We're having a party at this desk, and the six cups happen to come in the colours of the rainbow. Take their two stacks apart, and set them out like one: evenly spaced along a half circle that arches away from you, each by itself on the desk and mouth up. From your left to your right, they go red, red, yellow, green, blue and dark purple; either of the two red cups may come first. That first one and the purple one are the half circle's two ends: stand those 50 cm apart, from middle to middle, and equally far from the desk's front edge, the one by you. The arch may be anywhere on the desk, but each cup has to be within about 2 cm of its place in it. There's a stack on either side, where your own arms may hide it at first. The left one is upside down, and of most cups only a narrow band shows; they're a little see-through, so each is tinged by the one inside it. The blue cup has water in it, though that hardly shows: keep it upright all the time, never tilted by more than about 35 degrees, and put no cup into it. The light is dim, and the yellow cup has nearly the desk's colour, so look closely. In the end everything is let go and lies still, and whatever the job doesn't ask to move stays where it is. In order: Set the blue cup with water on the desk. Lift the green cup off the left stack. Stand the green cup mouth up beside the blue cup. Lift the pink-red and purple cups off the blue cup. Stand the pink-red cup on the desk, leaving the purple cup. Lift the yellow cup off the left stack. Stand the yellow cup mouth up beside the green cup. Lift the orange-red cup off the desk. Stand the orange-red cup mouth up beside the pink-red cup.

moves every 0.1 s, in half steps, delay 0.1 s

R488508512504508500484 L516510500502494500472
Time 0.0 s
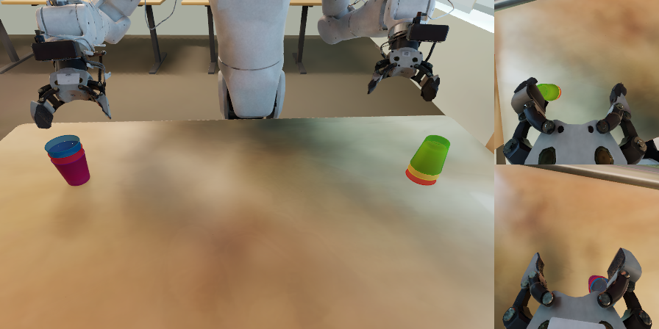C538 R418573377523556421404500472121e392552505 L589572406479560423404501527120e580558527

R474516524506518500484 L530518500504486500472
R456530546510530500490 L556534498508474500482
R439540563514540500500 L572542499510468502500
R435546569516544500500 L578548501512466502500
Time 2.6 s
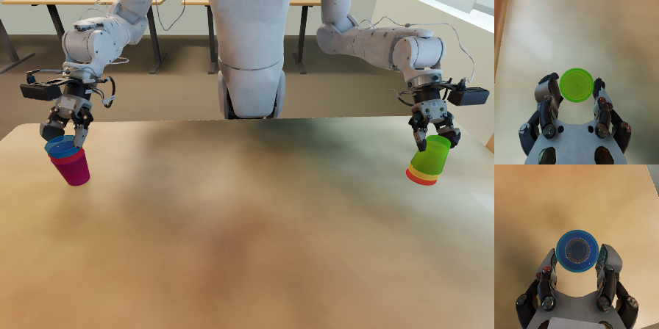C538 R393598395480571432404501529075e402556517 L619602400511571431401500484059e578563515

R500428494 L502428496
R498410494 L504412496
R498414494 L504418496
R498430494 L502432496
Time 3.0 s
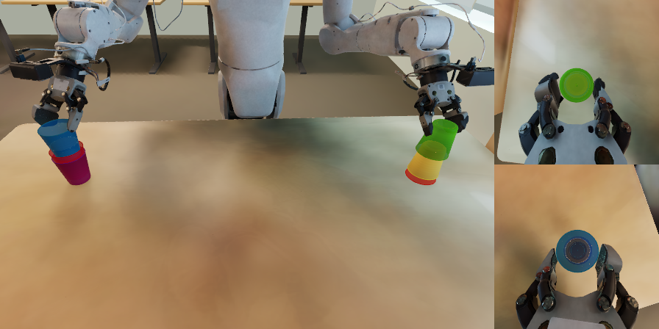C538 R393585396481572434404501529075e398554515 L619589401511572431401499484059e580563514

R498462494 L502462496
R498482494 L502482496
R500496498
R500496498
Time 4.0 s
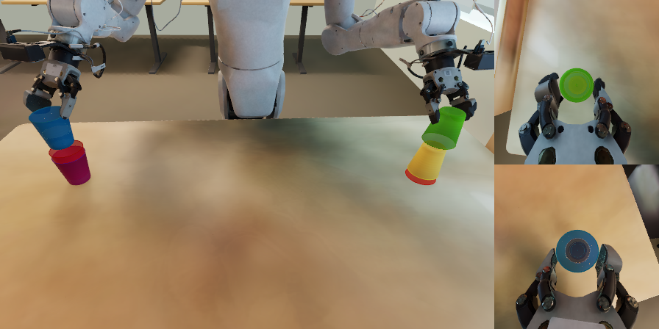C538 R392578395480571433404501529075e396553513 L619582400511571431401500484059e582563512

hold
R522508488500494500490
R546516476500486500490
R580528457500476500490
R602536445500470502490
R617538439500464500490
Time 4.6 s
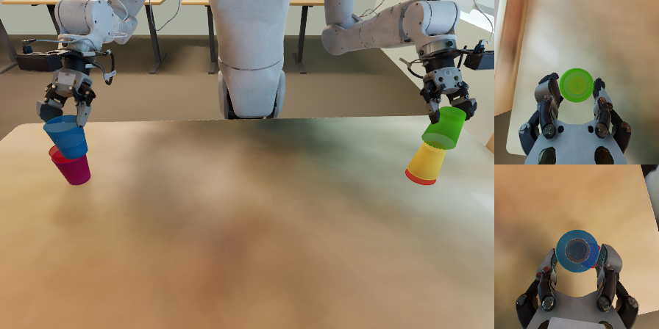C538 R405582389489571431401501516075e396554508 L619582400511571431401500484059e582563512

R619542437500464500490
R619540435498464500490
R623540435500464500490
R613542439500468500490
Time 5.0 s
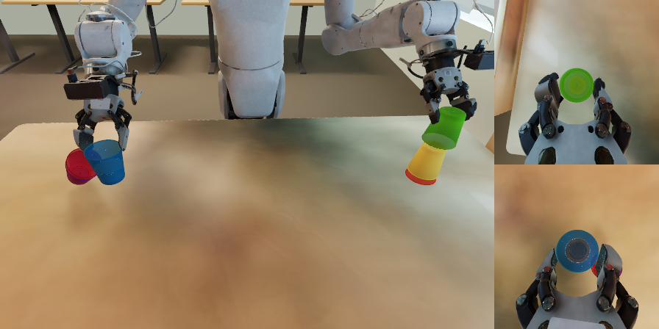C538 R429591377507571430401500490074e399558495 L619582400511571431401500484059e582563512

R602540443498470500490
R560550465500482500490
R526560484500494500490
R506550496
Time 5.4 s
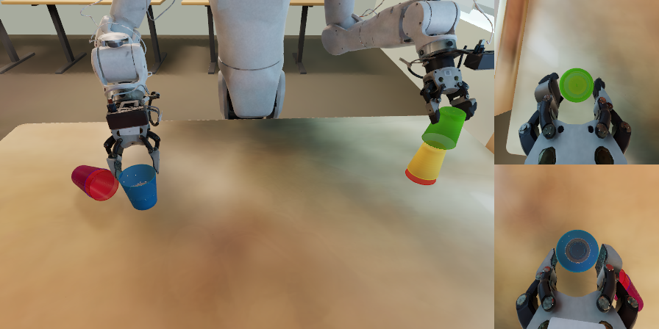C538 R446598368519571432404500473074e405561485 L619582400511571431401500484059e582563512

R504536502
R500518500502500500531
R502510502502500500531
R502504502500500500522
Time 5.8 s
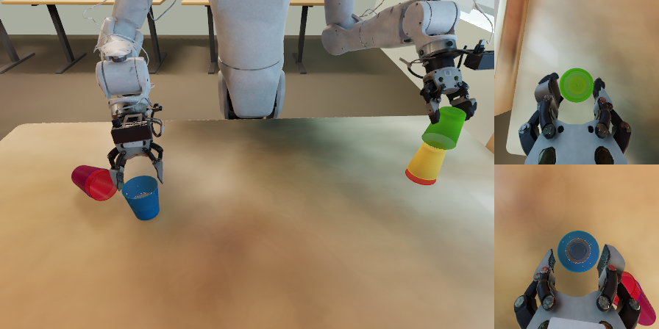C538 R446606367519571432404500473091e406562485 L619582400511571431401500484059e582563512

R502504502500500500505
R502504502
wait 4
R500476500 L482498494498500510490
R500452500 L464496486498502518490
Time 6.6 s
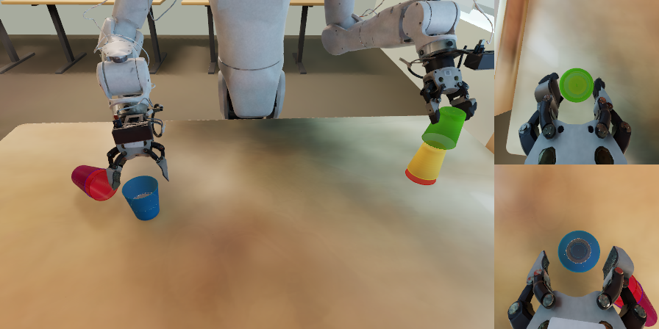C538 R446606368519571432404500473104e407562484 L619582400510571430401498484059e581563511

R522424496500502484500 L436492475498502532490
R546412494502504468500 L414488465496504544490
R566428495504506454500 L402486459494504548490e498504474
R576450495504506446500 L400486459496504550490e502502480
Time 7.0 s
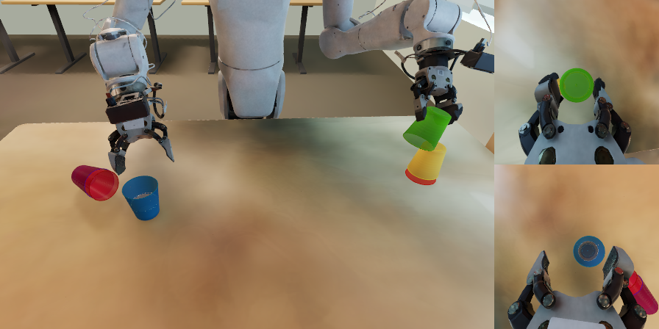C538 R451594368526570434404512475104e407562483 L607580396494570429404477486059e579564507

R580464499506508444500 L400490463498506550490
R578468501508508446500 L400488461496504550490
R578468501508508444500 L396488459496504552490e480506480
R576468501508508444500 L396486459496504552490e486502484
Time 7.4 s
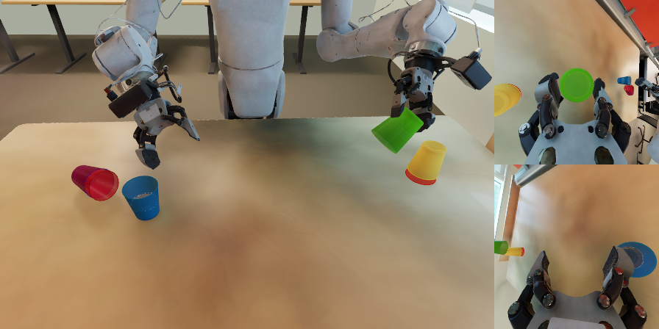C538 R470584368552556435418554482104e419567484 L583576386464557427422438490059e575566500

R576470501508508444500 L400492463498504550490
R578468501508508444500 L396488461496506552490
R578470501508508446500 L396486459496504552490
R578470501508508446500 L398486459496504552490e456502478
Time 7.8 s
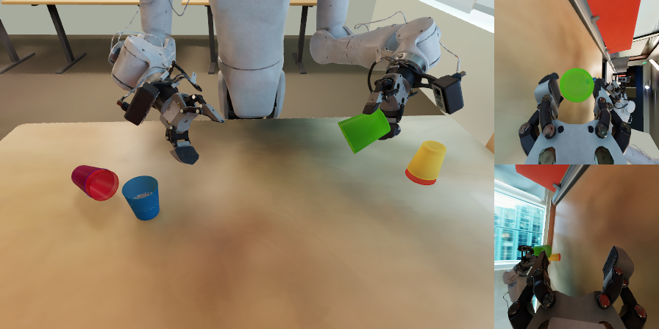C538 R486577368567535435446583490104e434570486 L562573378443537426450414495059e568566495

R576470503508508444500 L398488463496504550490e460500480
R576470503508506446500 L402492465498506548490
R564476501508506454500 L414490469498506542490
R554480500506506460500 L430492473498502534490
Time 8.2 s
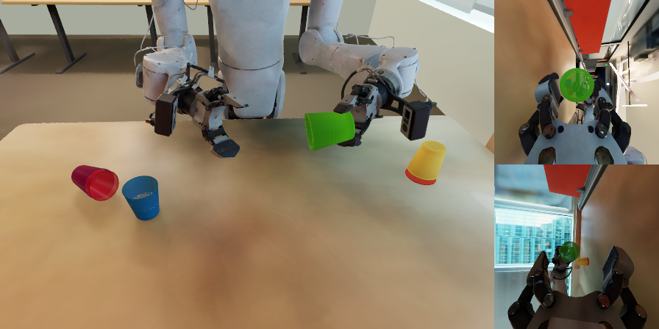C538 R502571368573512433481598497104e449571489 L543569371432512428484401499059e559566491

R538486500506504472500 L448494482498502524490
R526492500504502482500 L462498488500502518490e498498494
R510494498500502490500e498500500 L482500492500500510490e508502500
Re490502500 L490506500
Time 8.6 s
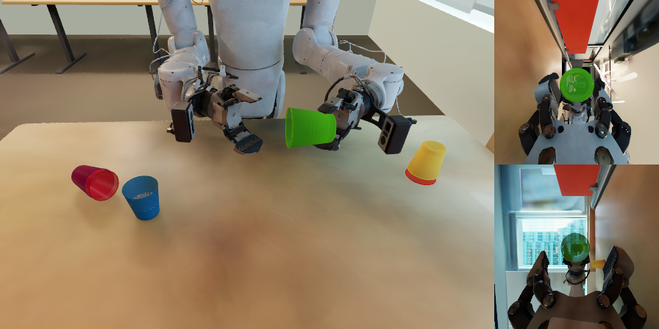C538 R509568368573500431500600500104e456570491 L534567367431499428500400501059e554566488

L496504502
L498504502
L498504502
L498504500
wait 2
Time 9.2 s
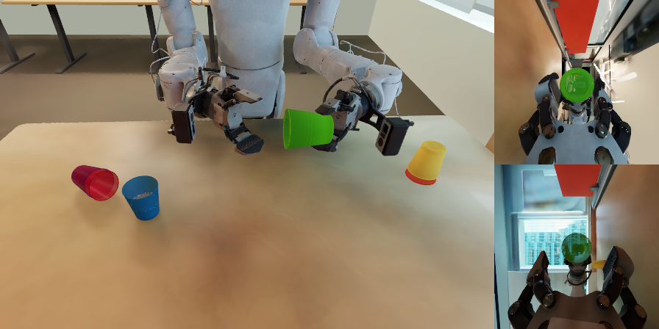C538 R510568368572500431501600500104e456570491 L533568367430499428501400501059e555566488

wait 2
R518498498500500500492
R534498496500500500492
R550496494500500500495
R554494492e504498484
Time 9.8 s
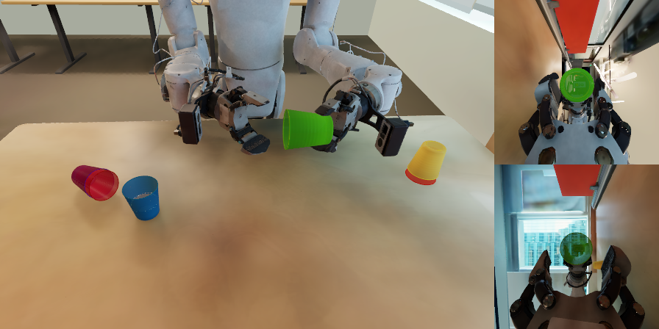C538 R512568368572500431500600500097e457570490 L533568367430499428501400500059e555566488

R546494494e494500482
R536498496
R518498496500498500465
R508496498500498500465
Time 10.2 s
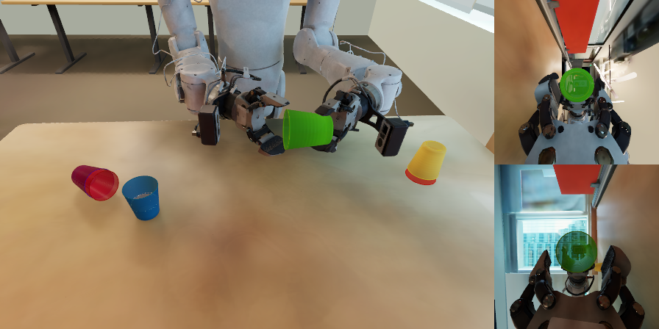C538 R521568367572500430500600501097e457569488 L533568367430499428501400500059e555566488

R502496500500500500477
R502498500500500500487e488502498
R500498500500500500487e488502498
R500498500500500500487
